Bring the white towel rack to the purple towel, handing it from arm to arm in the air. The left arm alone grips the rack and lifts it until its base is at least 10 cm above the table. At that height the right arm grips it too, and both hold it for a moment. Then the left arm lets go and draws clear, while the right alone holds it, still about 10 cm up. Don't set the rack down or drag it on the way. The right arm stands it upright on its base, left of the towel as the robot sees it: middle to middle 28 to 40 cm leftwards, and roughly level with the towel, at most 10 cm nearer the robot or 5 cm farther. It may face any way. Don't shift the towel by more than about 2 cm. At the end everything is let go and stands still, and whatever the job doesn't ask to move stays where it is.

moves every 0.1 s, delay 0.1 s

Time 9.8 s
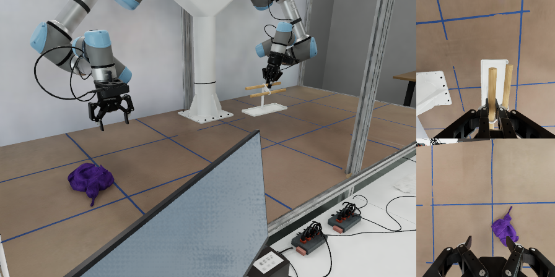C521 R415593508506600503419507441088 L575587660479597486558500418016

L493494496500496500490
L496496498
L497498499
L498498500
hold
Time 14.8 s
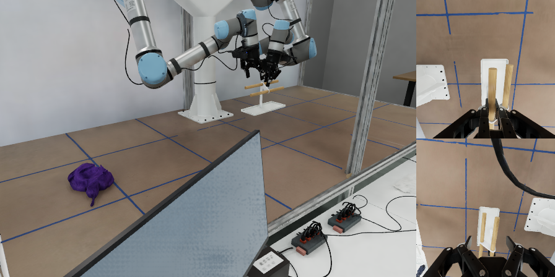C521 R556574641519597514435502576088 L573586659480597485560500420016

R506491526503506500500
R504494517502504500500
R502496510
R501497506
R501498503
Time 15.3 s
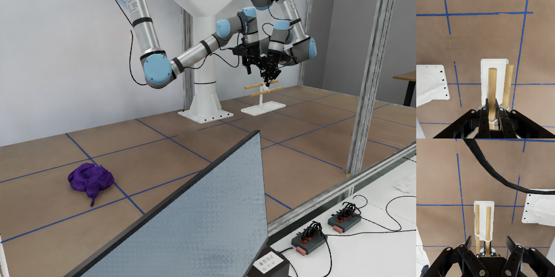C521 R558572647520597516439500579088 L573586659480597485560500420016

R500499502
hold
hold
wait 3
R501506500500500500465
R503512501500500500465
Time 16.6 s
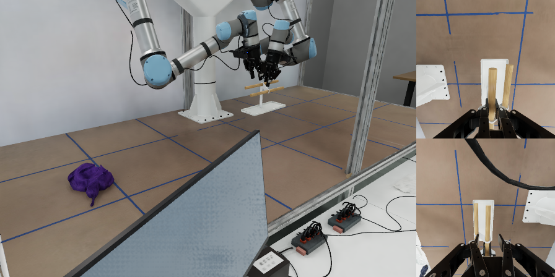C521 R559576648521597516439500579053 L573586659480597485560500420016

R503517501500501500483
R502516501500501500483
R502515501500501501483
R502515501
R502514501
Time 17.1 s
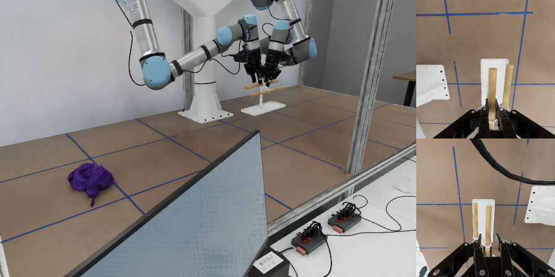C521 R560581649521596516440500580036 L573586659480597485560500420016

R502513500
R501512500
R501511500
R501510500
R501509500
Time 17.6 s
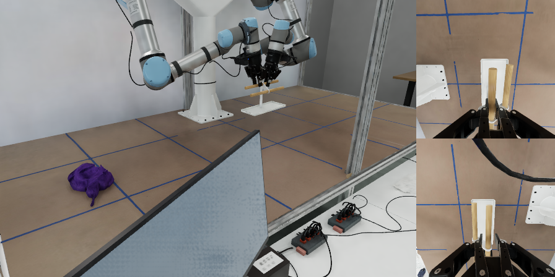C521 R561584649521597516440500580036 L573586659480597485560500420016

R501509500
R501508500
R500508500
R500507500
R500507499
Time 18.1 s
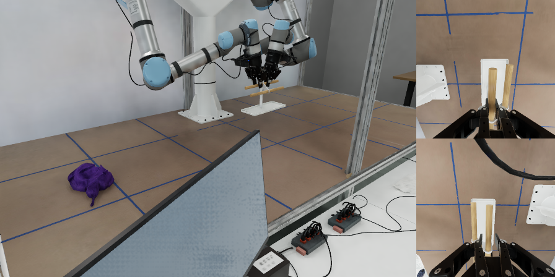C521 R561585650521597516440500580036 L573586659480597485560500420016

R500506499
R500506499
R500506499
R500506499
R500503499500500500495
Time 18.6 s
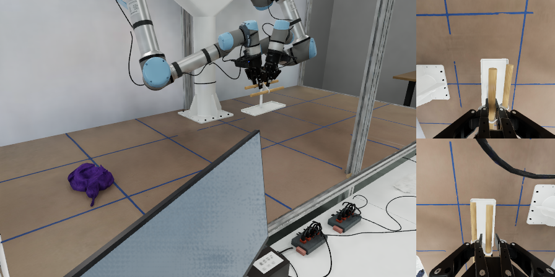C521 R561587650521597516440500580036 L573586659480597485560500420016

R499500499500500500495
R499499499500500500464
R499499499500500500465
R499499499500500500469
R499500498500500500470
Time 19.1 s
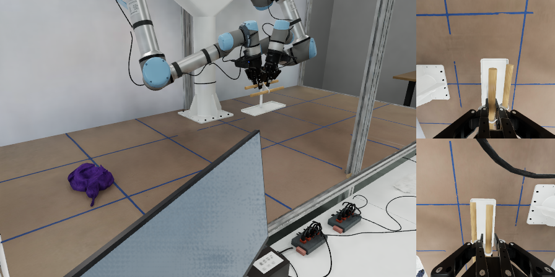C521 R561586650521597516440500580018 L573586659480597485560500420016

R499501498500500500482
R499501499500500500484
R499501499500500500484
R499501499500500500484
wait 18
L501501500500500500520
L501501500500500500520
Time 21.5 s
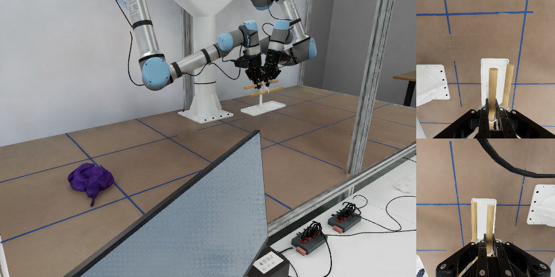C521 R561586650521596516440500580017 L573585659480597485560500420016

L501501500500500500520
L501501500500500500520
L501501500500499500515
hold
hold
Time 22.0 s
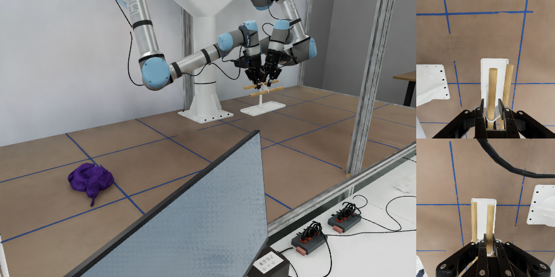C521 R561587650521597516440500580017 L573585659479597484560500420036

hold
hold
hold
hold
hold
L503486503500501500513
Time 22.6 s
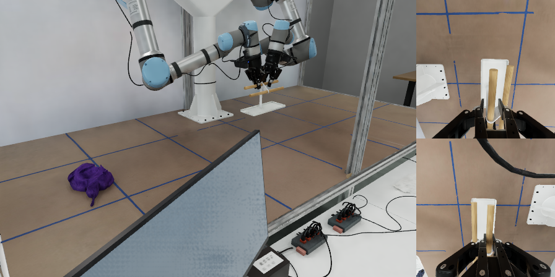C521 R561587650521597516440500580017 L573586659480597484561500421036

L506471505500501500513
L509461508500501500540
L511455509500500500540
L516453513500500500540
L520453516500500500539
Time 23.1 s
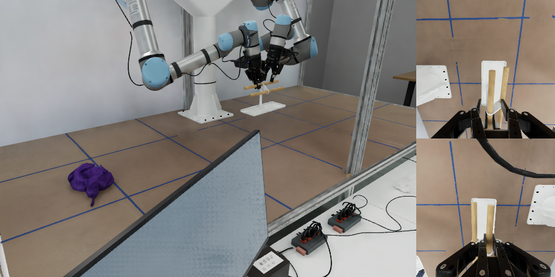C521 R561587650521597516440500580017 L576577661480597485561500421060

L528451522499500500528
L534449526499500501513
L542447533500500500507
L549445538
L539457531
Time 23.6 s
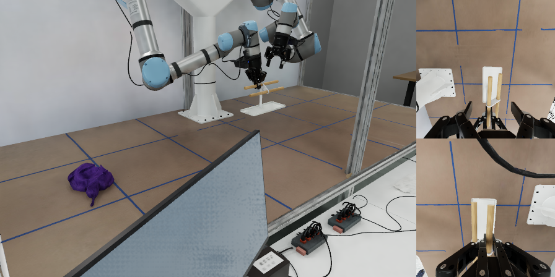C521 R561587649521597516440500580017 L586562668480597485561500421088

L527470522
L515482513
L507491507
L503495503
L501497502
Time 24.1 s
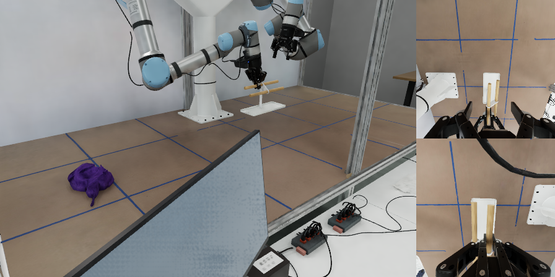C521 R561587650521597516440500580017 L592555673480597485561500421088

hold
hold
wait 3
R497503493
R487512473499498501490
R470525443498496502490
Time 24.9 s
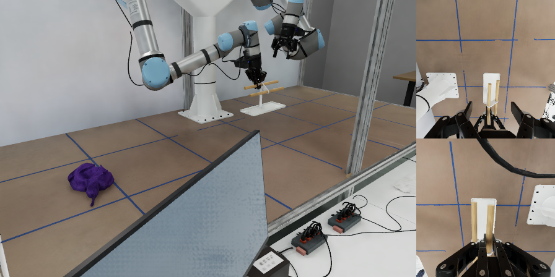C521 R561587649521597516440500580017 L592554674480597485561500421088

R447539408497493503490
R452535419497493503490
R431541395497492503490
R445530420498494503490
R420535396498492503490
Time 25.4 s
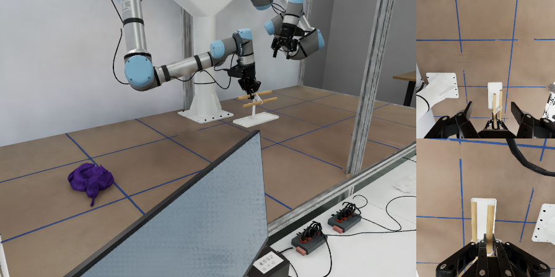C521 R546598624517598514434500576017 L592555674480597485561500421088

R436526420499494502490
R406529396499492502490
R425521421500494502490
R394522402500492501490
R416516426500494501490
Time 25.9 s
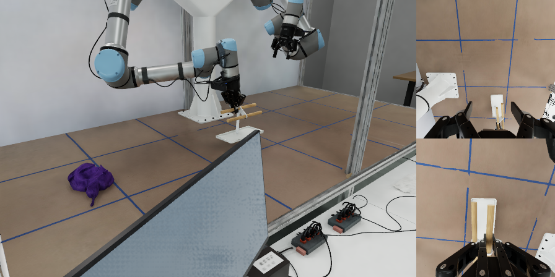C521 R523606596513598514429499571017 L592555674480597485561500421088

R386515412501492500490
R410510435501494500490
R383508427502493499490
R409505447501495499490
R387502444502494499490
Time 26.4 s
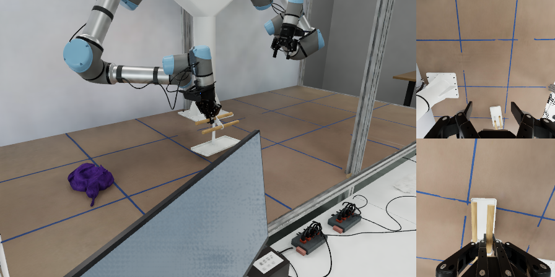C521 R493610573512598516425499566017 L592555674480597485561500421088

R374499448502494498490
R397499460502495498490
R394497466502495497490
R406496475502496497490
R423496483502497497490
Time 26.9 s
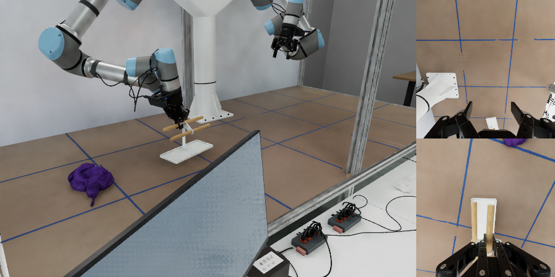C521 R461609560513597518421499561017 L592555674480597485561500421088

R445496489501498498490
R467497495
R482498498
R491499499
R496500500
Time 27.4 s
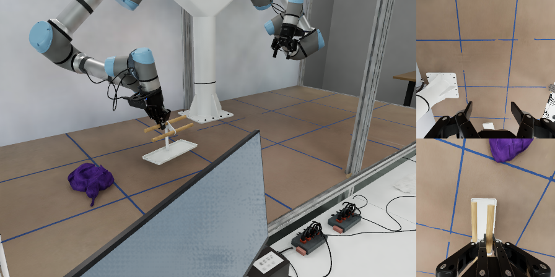C521 R448608557515597519420500560017 L592555674480597485561500421088

R498500500
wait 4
R500504500
R500508500
R500511500
R500514500
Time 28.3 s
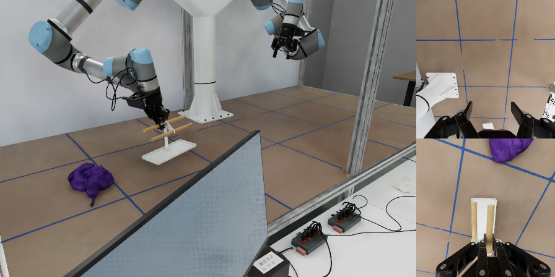C521 R447609557515597520420500560017 L592555674480597485561500421088

R500514500
R500513500
R500512500501500500490
R500511500
R500510500
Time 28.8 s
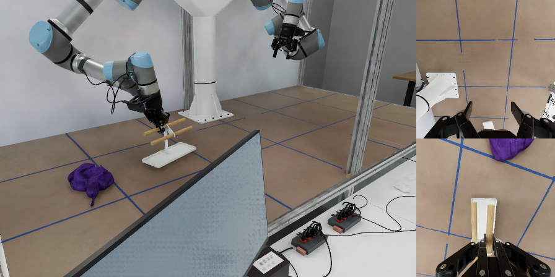C521 R447613557515597520420500560017 L592555674480597485561500421088

R500509500
R500508500
R500508500
R500507500
R500507500
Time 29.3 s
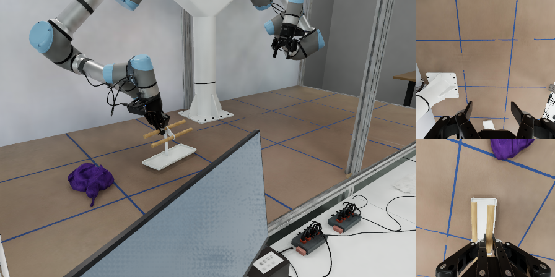C521 R447615557515597520420500560017 L592555674480597485561500421088

R500506500
R500506500
R500506500
R500506500
R500506500
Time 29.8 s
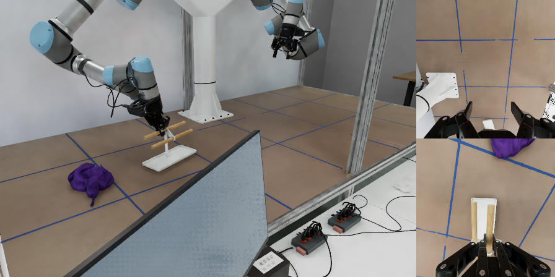C521 R447616557515597520420500560017 L592555674480597485561500421088

R500505500
R500505500
R500505500
R500506500
R500505500
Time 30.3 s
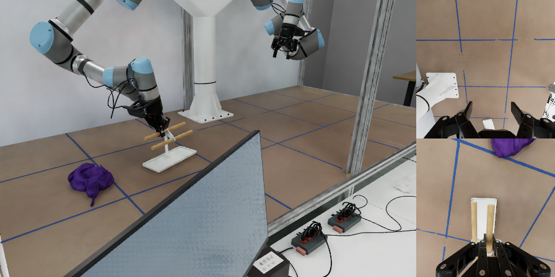C521 R447617557515597520420500560017 L592555674480597485561500421088

R500504500
R500503500
R500502500
hold
hold
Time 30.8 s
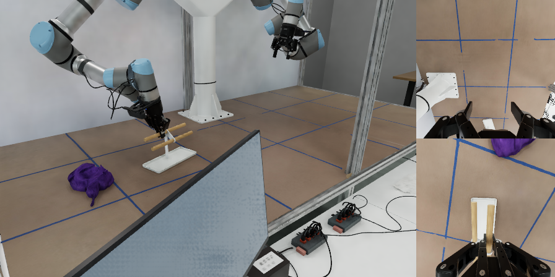C521 R447618557515597520420500560017 L592555674480597485561500421088

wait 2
R499500500500500499519
R499500500500500499519
R499500500500500499519
R499500500500500500519
R499500500500500500512
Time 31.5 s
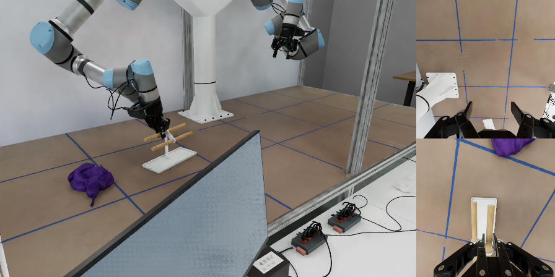C521 R447618557516597520420500560036 L592555674480597485561500421088

hold
hold
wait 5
R499485497500500500513
R496470494500500500513
R493456490500500500540
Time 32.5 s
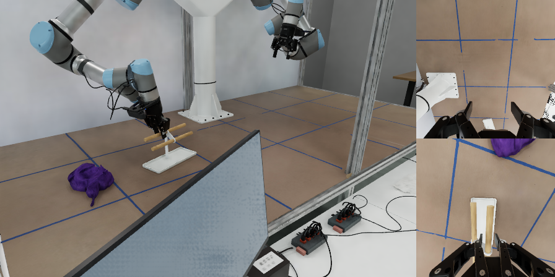C521 R447617557515597520420500560036 L592555674480597485561500421088

R491446487500500500540
R488436483500500500540
R485429480500500500540
R488443484500500500527
R492460489500500499513
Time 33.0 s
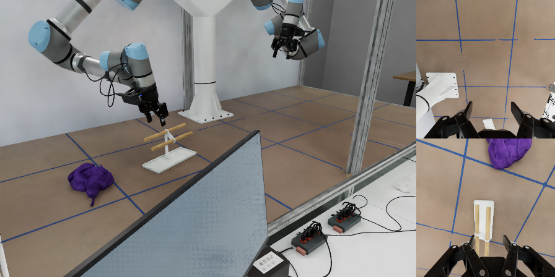C521 R443599552515597520420500560085 L592555674480597485561500421088

R495476494
R498488497
R499494499
R500497499
hold
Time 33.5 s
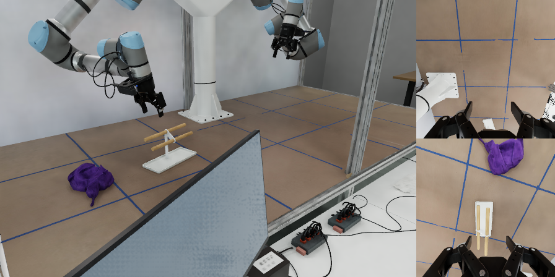C521 R442594551516597520420500560088 L592555674480597485561500421088

hold
hold
hold
hold
hold
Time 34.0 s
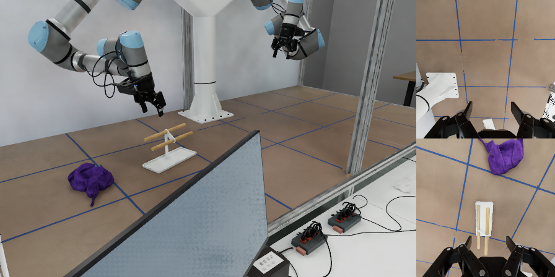C521 R442593550516597520420501560088 L592555674480597485561500421088

hold
hold
hold
hold
hold
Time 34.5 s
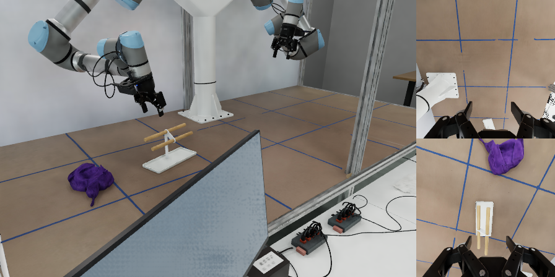C521 R442593550516597520420501560088 L592555674480597485561500421088

hold
hold
hold
hold
hold
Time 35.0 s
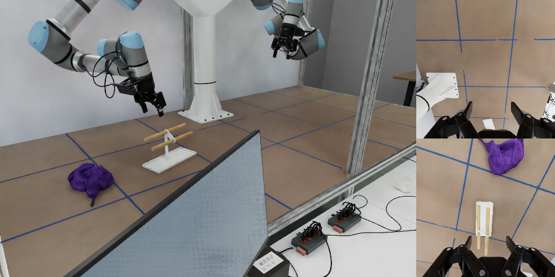C521 R442594550516597520420501560088 L592555674480597485561500421088

done
